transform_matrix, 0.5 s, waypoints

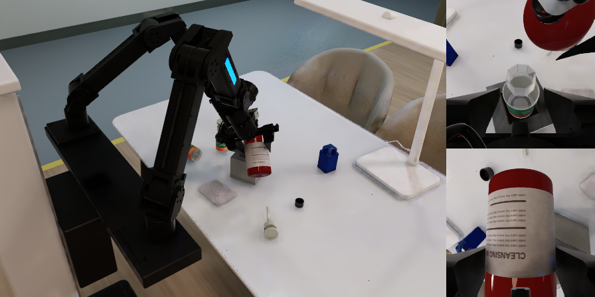R 403 -86 150, 45 -7 -89, -62 69 -37, 63. L 434 -8 109, 9 -78 -62, -99 -11 0, 58. Camera -269 -857 871, 47 67 -57, 82 -58 0
right matrix: -0.636 -0.623 0.454 0.403 -0.723 0.687 -0.070 -0.086 -0.268 -0.373 -0.888 0.150; gripper: 0.063
left matrix: 0.073 -0.993 0.088 0.434 -0.616 -0.115 -0.780 -0.008 0.785 0.002 -0.620 0.109; gripper: 0.058

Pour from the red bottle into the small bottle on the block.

right matrix: -0.504 -0.817 0.281 0.417 -0.860 0.443 -0.254 -0.080 0.083 -0.370 -0.925 0.159; gripper: 0.050
left matrix: 0.073 -0.993 0.089 0.434 -0.615 -0.115 -0.780 -0.008 0.785 0.002 -0.620 0.108
